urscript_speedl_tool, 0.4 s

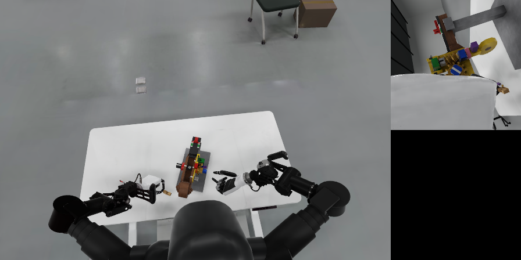R 68 1010 333, -74 16 65, -7 94 -32, 40, tips -59 129 185, -67 185 196, -55 135 143, -77 133 138, -98 136 136. L -196 1154 301, 39 87 -29, 51 6 86, 11, tips 24 138 189, 29 170 200, 30 137 150, 52 135 148, 72 138 148. Camera 1229, -2 87 50, 100 2 0

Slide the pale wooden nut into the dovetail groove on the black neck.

speedl(in_tool([0.000, 0.000, 0.000, 0.00, 0.00, 0.00]), a=5) # right
rq_move(125) # right
set_thumb([0.000, 0.000, 0.000]) # right
set_index([0.000, 0.000, 0.000]) # right
set_middle([0.000, 0.000, 0.000]) # right
set_ring([0.000, 0.000, 0.000]) # right
set_little([0.000, 0.000, 0.000]) # right
speedl(in_tool([0.006, 0.091, -0.074, -0.08, 0.04, -0.11]), a=5) # left
rq_move(255) # left
set_thumb([0.000, 0.000, 0.000]) # left
set_index([0.000, 0.000, 0.000]) # left
set_middle([0.000, 0.000, 0.000]) # left
set_ring([0.000, 0.000, 0.000]) # left
set_little([0.000, 0.000, 0.000]) # left
